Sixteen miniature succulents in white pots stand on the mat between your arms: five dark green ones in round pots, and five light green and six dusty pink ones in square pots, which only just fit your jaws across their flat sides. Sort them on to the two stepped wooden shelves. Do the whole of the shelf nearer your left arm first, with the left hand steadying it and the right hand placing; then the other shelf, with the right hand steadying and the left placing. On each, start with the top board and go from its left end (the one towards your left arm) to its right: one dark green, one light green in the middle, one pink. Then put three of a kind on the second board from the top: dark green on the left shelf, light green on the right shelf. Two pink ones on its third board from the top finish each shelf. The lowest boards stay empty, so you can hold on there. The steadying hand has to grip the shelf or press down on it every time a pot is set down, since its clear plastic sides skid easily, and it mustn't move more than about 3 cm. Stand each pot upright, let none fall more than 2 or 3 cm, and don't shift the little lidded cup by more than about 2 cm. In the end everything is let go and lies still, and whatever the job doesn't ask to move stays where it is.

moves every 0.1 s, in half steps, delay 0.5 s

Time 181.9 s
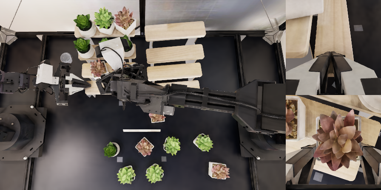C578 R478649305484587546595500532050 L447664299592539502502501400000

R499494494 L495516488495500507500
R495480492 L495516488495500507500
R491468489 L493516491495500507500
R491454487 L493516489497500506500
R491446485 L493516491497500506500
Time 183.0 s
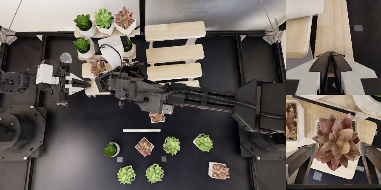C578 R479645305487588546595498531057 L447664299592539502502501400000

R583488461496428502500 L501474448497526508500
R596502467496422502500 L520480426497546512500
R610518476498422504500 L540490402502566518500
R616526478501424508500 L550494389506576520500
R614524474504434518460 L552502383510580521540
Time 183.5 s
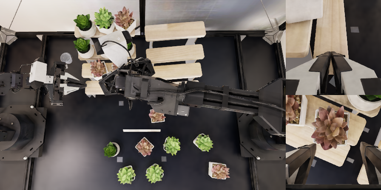C578 R485636300477588541586498552057 L444658297591541501501499400000

R608522472504444524460 L552508383512580523540
R592520474502460528460 L550512383516578523540
R580522479500470528475 L552516381518578521528
R571526482498480524490 L547520393520570516515
R565526486496488524500 L542520404519562514506
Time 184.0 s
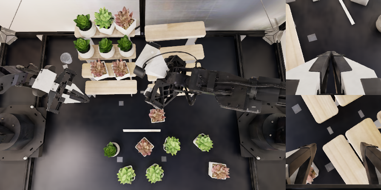C578 R509639294455587521538498592045 L451655277577551462457497410010

R565532488494492523500 L532518431515546511500
R568540492492496523500 L526514448513534507500
R570550498492502523500 L516508475506516503500
R569558504490504523500 L511504489502506502500
R560564519490510525500 L508502495
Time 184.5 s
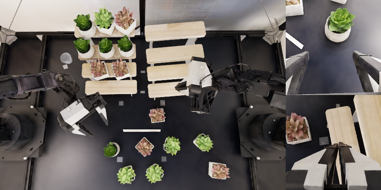C578 R527642289435576509509496599000 L461658253539566436416497446057

R551566530489514529500 L506502497
R533554533488518525500 L506502497
R519540530488518521500 L506502497
R506528520491512515500 L504500498
R503522514493508511500
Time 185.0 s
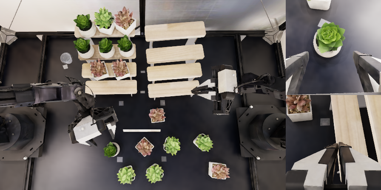C578 R542652290423563506504494600000 L464659247527570434409497459057

R505516506493506507500
R502512500494504503500
R502510496494502501500
R502510496
R502510496
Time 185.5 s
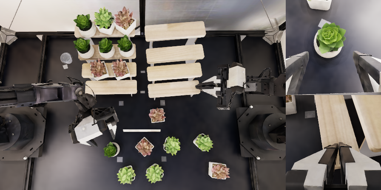C578 R547659296416552511512497599000 L464659247527570434409496459057

R501510494
R501506494
R502504496
hold
hold
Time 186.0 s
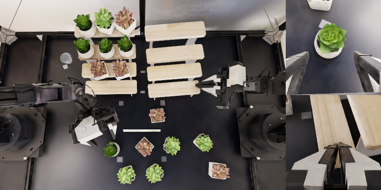C578 R547660297415552512513498599000 L465659247527570434409497459057

hold
R500506500
R500514500
R498520500
R498522500
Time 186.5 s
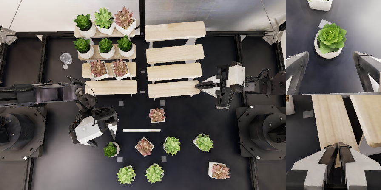C578 R547661296415552511513500599000 L465659247527570434409497459057

R500518500
R502518498
R504516496
R506514495495500494500
R506512497495500494500
R506510497497500494500
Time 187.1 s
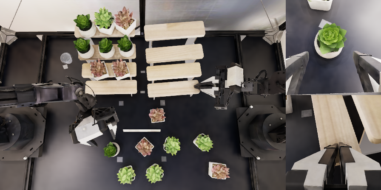C578 R546662297414549512513499599000 L465659247527570434409497459057

R506510495497500494500
R506510495497500494500
R506510495497500494500
R504510496497500494500
R504510496
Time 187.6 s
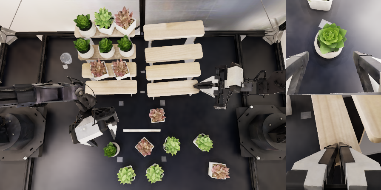C578 R546662297413549512514500599000 L465659247527570434409497459057

R504510496
R506510495
R504510498
R504510496
R504512496
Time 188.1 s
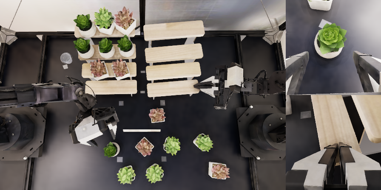C578 R546662297414549512514500599000 L465659247527570434409497459057

R504512496 L507516491502500496500
R504510496 L514530481503500492500
R504510496 L512538475501502494500
R504510496 L504538476
R504512496 L499526486
R504512496 L495514492
R504510496 L493506495
R506510495 L492504495
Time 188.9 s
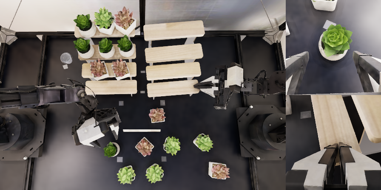C578 R546662297414549512514500599000 L467663245530570435409500459057

R504510496 L492504495
R504510496 L493504495
R504510496 L494502497
R504510496 L496502496
R504510496
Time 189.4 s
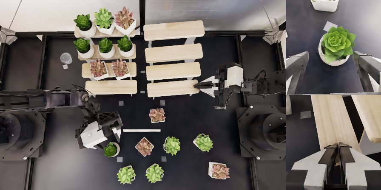C578 R546662297414549512514500599000 L468665244530570435409500458057

R504510496
R504510496 L501522490
R504510496 L504542480500502502500
R504510496 L506550475
R504510496 L508546479
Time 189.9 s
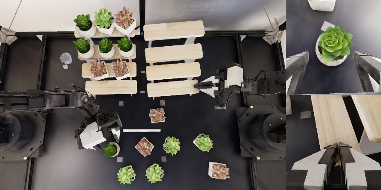C578 R546662297414549512514500599000 L467666243529570435409500459057

R504510496 L507526491
R504510496 L504512498
R504510496
R504510496
R504510496
